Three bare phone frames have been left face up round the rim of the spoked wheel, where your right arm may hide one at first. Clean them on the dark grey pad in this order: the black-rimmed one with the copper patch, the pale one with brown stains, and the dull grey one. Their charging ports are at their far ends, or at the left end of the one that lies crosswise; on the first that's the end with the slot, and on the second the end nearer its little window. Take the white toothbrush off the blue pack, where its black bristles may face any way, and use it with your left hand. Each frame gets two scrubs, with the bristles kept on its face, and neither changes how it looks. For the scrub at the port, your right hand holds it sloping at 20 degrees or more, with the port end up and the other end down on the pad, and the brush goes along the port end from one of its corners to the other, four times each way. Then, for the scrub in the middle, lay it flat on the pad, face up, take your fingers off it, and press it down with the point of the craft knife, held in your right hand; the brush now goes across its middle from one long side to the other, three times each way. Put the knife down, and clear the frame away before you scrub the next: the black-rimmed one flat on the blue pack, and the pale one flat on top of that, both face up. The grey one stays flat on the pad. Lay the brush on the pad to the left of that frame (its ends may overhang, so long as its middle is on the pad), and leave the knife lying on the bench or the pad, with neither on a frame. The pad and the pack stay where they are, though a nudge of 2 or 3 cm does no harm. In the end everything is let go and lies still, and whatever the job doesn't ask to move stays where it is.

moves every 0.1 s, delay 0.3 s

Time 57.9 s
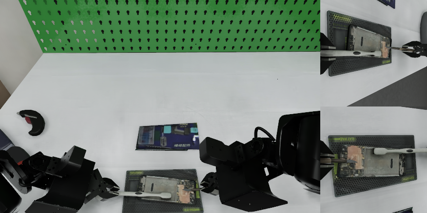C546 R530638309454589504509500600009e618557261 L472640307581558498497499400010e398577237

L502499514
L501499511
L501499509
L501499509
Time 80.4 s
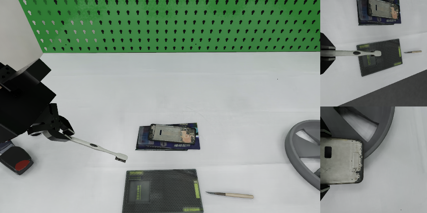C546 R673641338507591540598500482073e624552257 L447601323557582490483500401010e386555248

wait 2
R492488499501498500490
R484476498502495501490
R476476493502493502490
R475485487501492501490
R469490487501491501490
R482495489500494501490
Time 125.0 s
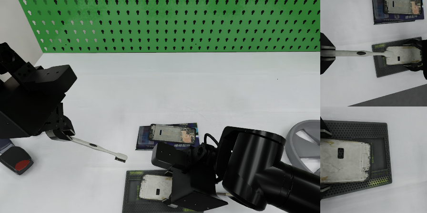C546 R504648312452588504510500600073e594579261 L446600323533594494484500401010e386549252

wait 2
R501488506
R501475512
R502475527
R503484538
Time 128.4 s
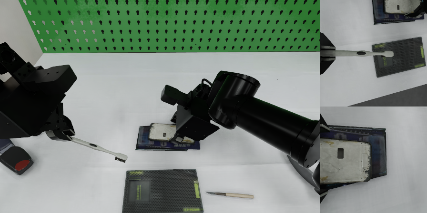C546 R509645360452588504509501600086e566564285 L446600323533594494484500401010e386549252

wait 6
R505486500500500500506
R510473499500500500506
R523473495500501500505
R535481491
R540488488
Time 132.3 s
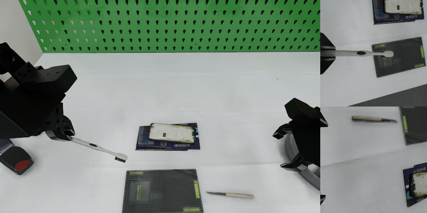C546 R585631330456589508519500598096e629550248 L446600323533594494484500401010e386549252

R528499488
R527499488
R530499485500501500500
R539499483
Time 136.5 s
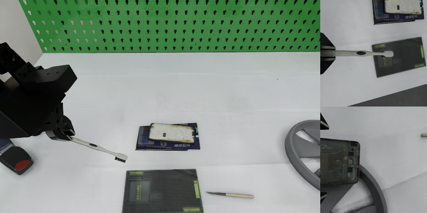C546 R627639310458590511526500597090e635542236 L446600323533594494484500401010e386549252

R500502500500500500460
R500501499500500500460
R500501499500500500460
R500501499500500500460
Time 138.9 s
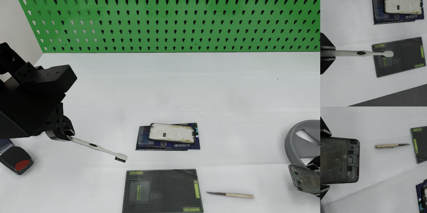C546 R597631310447584511523502597074e637537234 L446600323533594494484500401010e386549252

R469496504501499504490
R459495504502498505490
R472496504502499504490
R472496503501498504490
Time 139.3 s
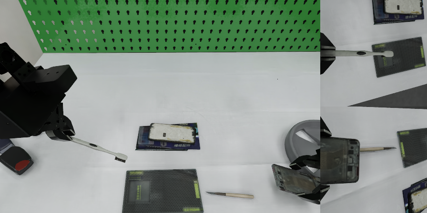C546 R585631310443581510521503598074e636540235 L446600323533594494484500401010e386549252

R468496503501499504490
R459495504502498505490
R472495503501499504490
R472496504501499504490
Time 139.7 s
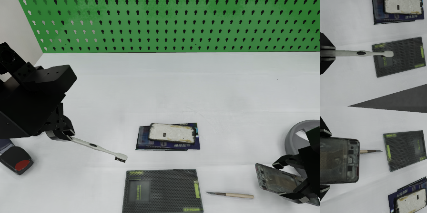C546 R573630310438578510520503598074e635543236 L446600323533594494484500401010e386549252

R468496504502499504490
R459495503502498506490
R472496502501498504490
R472497503501498503490
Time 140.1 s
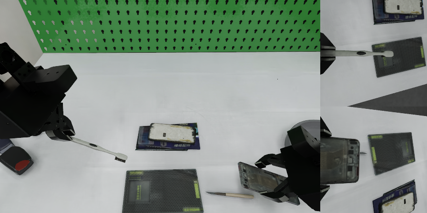C546 R561630311434575510518503598074e633548238 L446600323533594494484500401010e386549252

R467496504501499504490
R459495503502498506490e487523506
R471496502501498504490e490517503
R471498499500499504490
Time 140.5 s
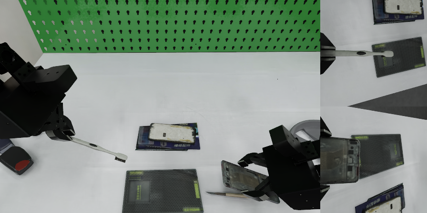C546 R550629311430571510516503599074e630553241 L446600323533594494484500401010e386549252

R467498500501499504490
R459497501501498505490
R471497501501498504490
R472495503501499504490
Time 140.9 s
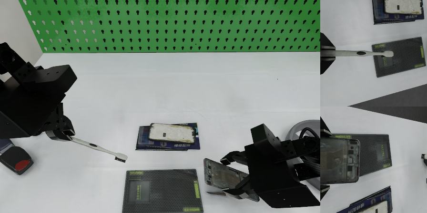C546 R538628312426567510515502599074e626559243 L446600323533594494484500401010e386549252

R469496504502499504490
R460496503502498505490
R472496503501499504490
R472500503501499504490 L510497500501500502500
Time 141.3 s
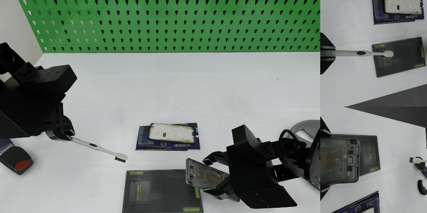C546 R526628311423563509513503599074e621565245 L446600323533594494484500401010e386549252

R469505504501499504490 L519494500501499505500
R468505502501498504490 L522493499500500504500
R475504502501499503490 L528492499501500505500
R481506503501499502490 L533492500501499508500
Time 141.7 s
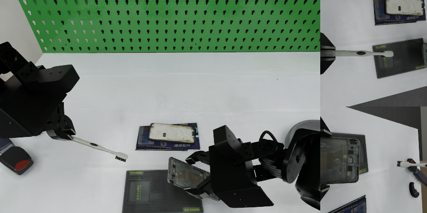C546 R514629312419559508512502599074e615571248 L448600323531595495485500401010e387550253

R483508502501499502490 L538492498501500507500
R489506502e489509499 L534496499501500506500
R495503502 L527499500500500506500
R499503501 L523501499500500505500e515490522
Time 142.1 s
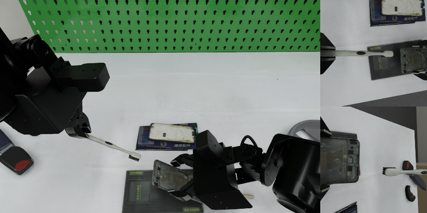C546 R505632312417556507510502599074e609576250 L458598323522598496487499401010e393552261

R500503501 L518501500501500504500e512488518
L510499501501501503500
R500501501 L509500501501501502500
R499501500 L508502501500499502500
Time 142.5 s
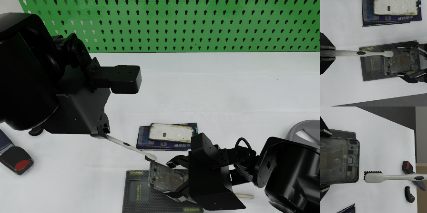C546 R503634312417555507510502600074e606578250 L469598323515599497489498401010e400551270

R500501500 L508503500500499502500
R500502500 L507503500500500502500e506490509
R500502500 L507502499500500502500e506489510
R500503500 L506500502501500503500
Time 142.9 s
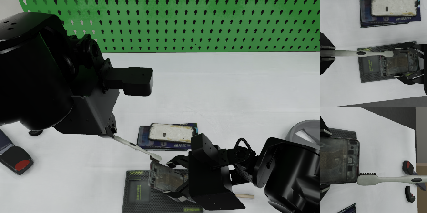C546 R503634313417555507510502600074e606578250 L472598323512599497489499401010e402550273

R500502500 L505501501
L503501500
hold
hold
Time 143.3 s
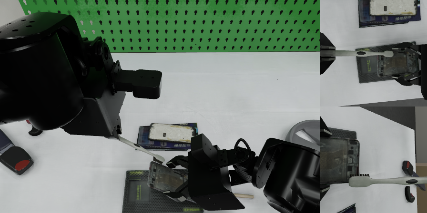C546 R503635313416554507510502600074e606578250 L475599323509600498489499401010e405547276

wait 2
L496507501499499498500
L493513502498498496500
L493511501498498497500
L495510501498499498500
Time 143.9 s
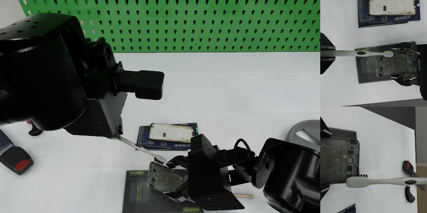C546 R503635313416554507509501600074e606578250 L475599323509600498489499401010e405547277

L496510501499499497500
L494511501498498497500
L495508500
L496507501
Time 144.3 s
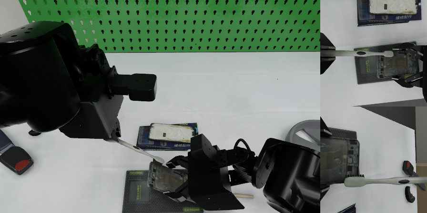C546 R503635313416555507509501600074e606578250 L473603324513599496490497401010e404550274

L496507500
L497506500
L497504500
L498504500
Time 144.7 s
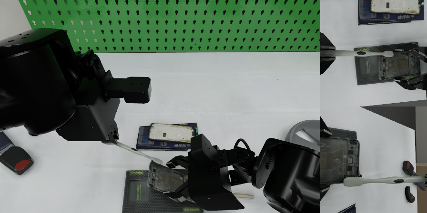C546 R503635312416555507509501600074e606578250 L472606324515599495491496400010e403551273

L498503500
L498503500
L498502500
L499502500
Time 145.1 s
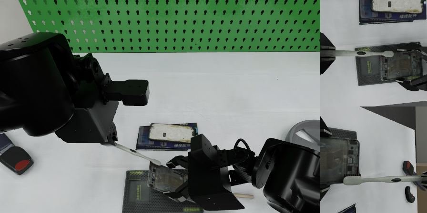C546 R503635312416555507509502600074e606578250 L471607324515599495491496400010e402552272

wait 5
R500501500 L499501492
L498501483
L498501471
R500501500 L498500464500501501500
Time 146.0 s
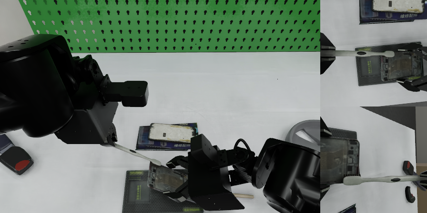C546 R503635312417555507509502600074e606578250 L470608324515599495492496400010e401552271

L499500473
L500500479
L499499481
L501499494
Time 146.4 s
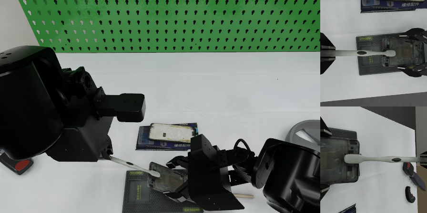C546 R503635312416555507509502600074e605578250 L469608314515599495492496400010e398552267

L502500512500500501500
L503500528
L503500535
L502499528
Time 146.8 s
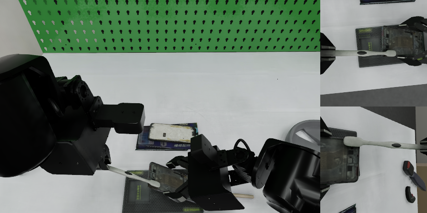C546 R503635312417555507509502600074e605578250 L469608310514599494491496400010e397552266

L501500521501500501500
L502501519
L501500504
L499499488500500501500
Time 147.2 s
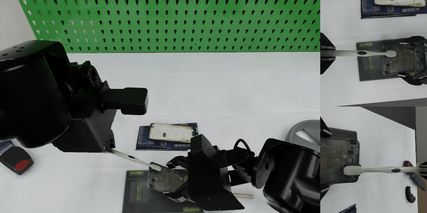C546 R503635312417555507509502600074e605578250 L470609321513599495492496400010e401552270

L498499472
L498500464
L499500472
L500500478500501501500
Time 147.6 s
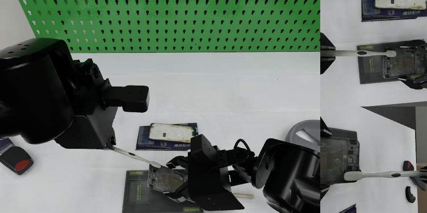C546 R503635312417555507509502600074e605578250 L470608320512599495492496400010e401552271

L499499480
L501500493
L502500511500501501500
L503500527
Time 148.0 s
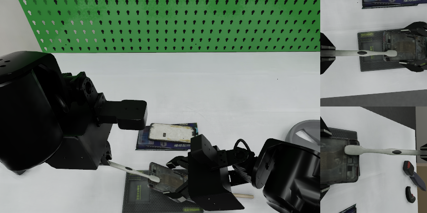C546 R503635312417555507509502600074e605578250 L469608310512599495492496400010e398552268

L503500536
L502500528
L501500521500499501500
L502500519
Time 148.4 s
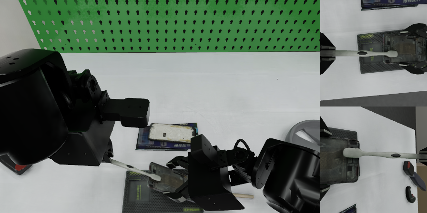C546 R503635312417555507509502600074e605578250 L470609315511599495491496401010e399552269

L501500505
L499499488500500501500
L499499472
L498500464500501501500
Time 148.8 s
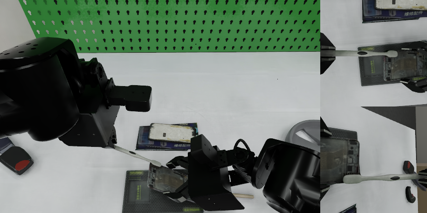C546 R503635312417555507509502600074e605578250 L470609324510599495492496400010e403551273

L499500471
L499500477
L499499480500500501500
L501499494
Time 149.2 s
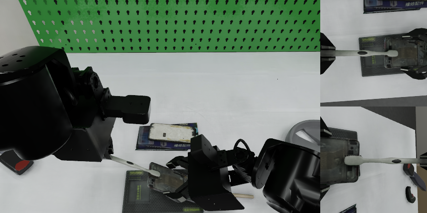C546 R503635312417555507509502600074e605578250 L469608314509600496492496400010e400551270

L503500510
L503500527500501501500
L503500535
L502499528
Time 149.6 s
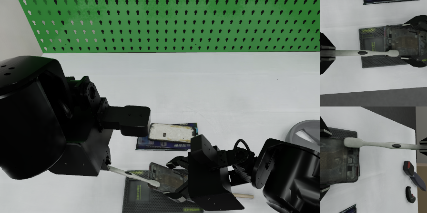C546 R503635312417555507509502600074e605578250 L469609310508600495492496400010e399551269

L502499521
L502500520500500501500
L500500505
L499500488
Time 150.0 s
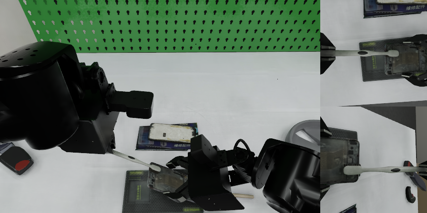C546 R503636312417555507509502600074e605578250 L470609320507600495491496400010e402551273

L499499472500500501500
L498500464
L499500471
L499500478
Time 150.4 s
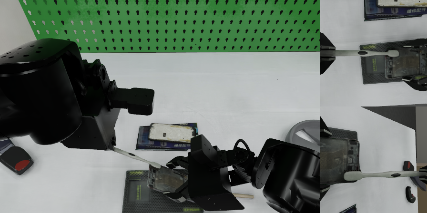C546 R503636312417555507509502600074e605578250 L470609321506600496492496400010e403550273

L499499480500501501500
L501500494
L503500510
L502499523500500501500
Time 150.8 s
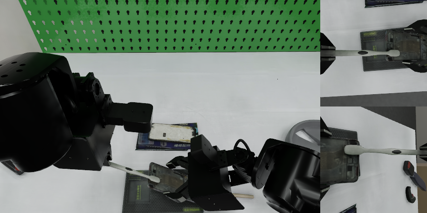C546 R503636312417555507509502600074e605578250 L469608310505600496492496400010e400551271

L502499524
L502499521
L502499516
L502499513
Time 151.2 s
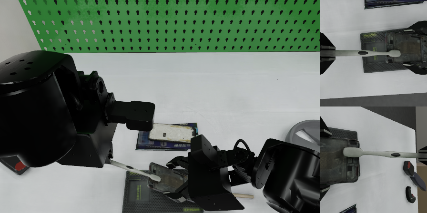C546 R503636312417555507509502600074e605578250 L470609314504600495491496401010e401550272

L502499511
L502499509
L501498508501500501500
L501499508
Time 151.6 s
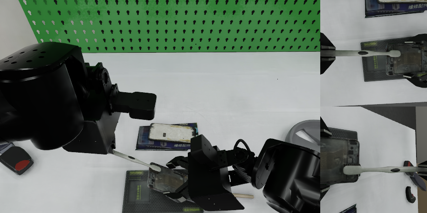C546 R503636312417555507509502600074e605578250 L470609320504600495491495400010e404550274

L501499508
L501500506
L501499503
Le501495503
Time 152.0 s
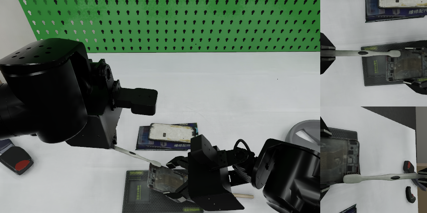C546 R503636312417555507509502600074e605578250 L470609323503600496491496400010e405550276

hold
hold
hold
hold
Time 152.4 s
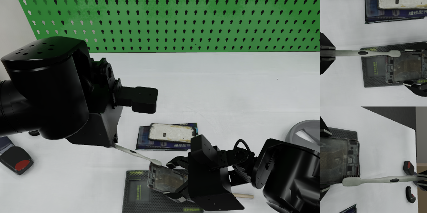C546 R503636312417555507509502600074e605578250 L470609324503600496491496400010e406549276

hold
hold
hold
hold
hold
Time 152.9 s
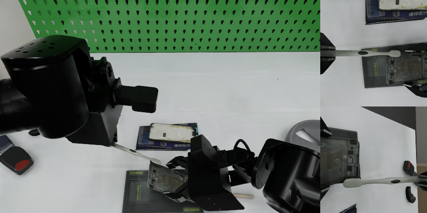C546 R503636312417555507509502600074e605578250 L470609325503600496491496400010e406548277

R498502500500500497490 L499495500
R495503500500500493490 L497489501
R492507500500500488490 L496486501
R491509501501500485490 L496487501
R490509502501499484490 L498492501
R491507503501499487490 L499496501
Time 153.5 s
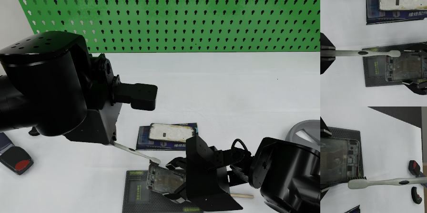C546 R503638312421561507510502599074e604578252 L470607325503600496491496400010e405547277

R491504504501499490490
R493503503501499492490
R493502502501499493490
R494502502501500494490 Le500494502
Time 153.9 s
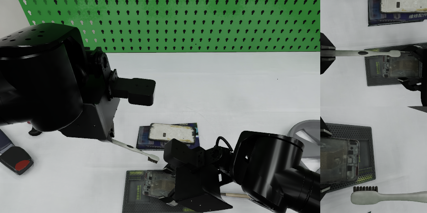C546 R501644312436576507511500599074e600578257 L469604325503600496491496400010e404546277

R494501502501500496490 Le500494502
R495501502501499496490
R497502502501499495490
R497500502501499497517
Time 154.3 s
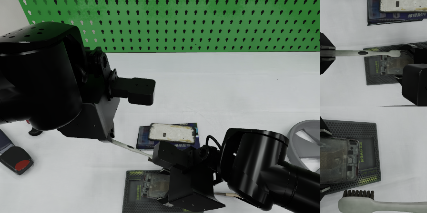C546 R500646312444583507511499599074e596578261 L469604325503600496491496400010e404545277

R496498502501499500517
R498498502501500501515
R498498501500500500505
R499498501
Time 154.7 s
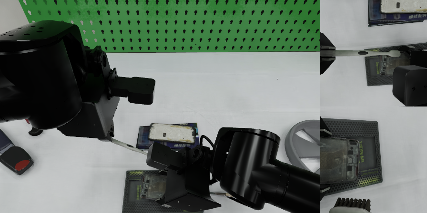C546 R499647312448585507510498599079e593578263 L469604325503600496491496400010e404544277

R498498501
R498499501
R499499500
hold
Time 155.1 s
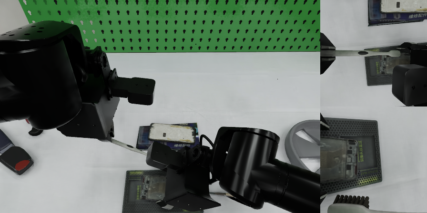C546 R499647313449585507510498599089e593578263 L469604325503600496491496400010e404544277

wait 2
R506486499500500501500
R512473498
R525476500501500505500
R535487500501500507500
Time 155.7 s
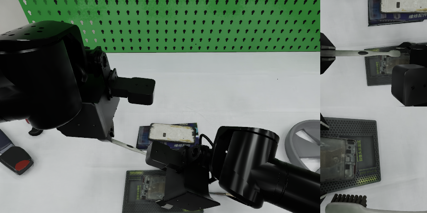C546 R499646312448585507510498599089e594578263 L469604325503600496491496400010e404544277

R544497497500501507500
R531501495499501504500
R531502495499501504460
R532500494499499507460
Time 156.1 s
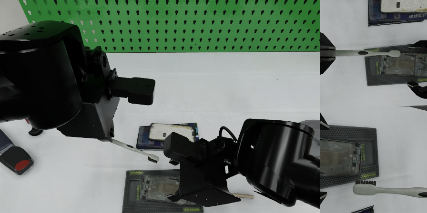C546 R507637313441580508509497600089e604574259 L469604325503600496491496400010e404544277

R542502496500500507465
R533505496499501504484
R532505495499501505494
R534501495499500508500
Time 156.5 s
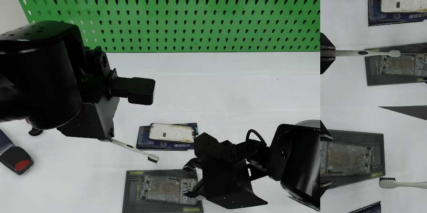C546 R518635311433574507508498600056e614570252 L469604325503600496491496400010e404544277

R544503496499501507500
R532504496499501504500
R528504496499501504500
R526501496500500506500
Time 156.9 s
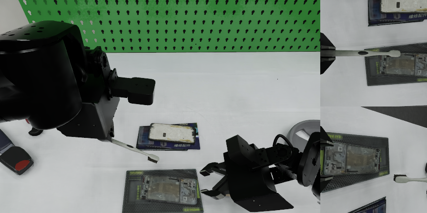C546 R530635310426567507508499600045e621566245 L469604325503600496491496400010e404544277

R528503497500501504500
R523503496499501503500
R515501497
R513501499500500502500
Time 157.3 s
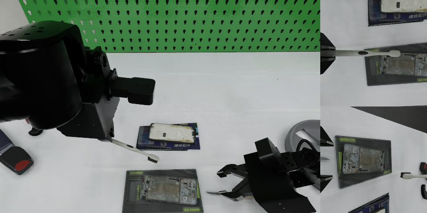C546 R541635309421561507508499600045e624563241 L469604325503600496491496400010e404544277

R511500499500500503500e500503494
R511502499
R508503497499501502500
R507502496
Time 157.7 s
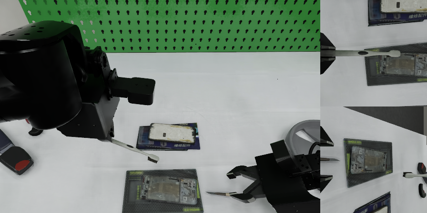C546 R547635309419558507508499600045e626562240 L469604325503600496491496400010e404544277

R508501499500500502500
R508500499
R505501500
R502501499
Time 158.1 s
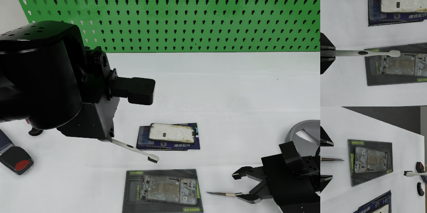C546 R550635308417556507508500600045e626562238 L469604325503600496491496400010e404544277

hold
hold
hold
hold
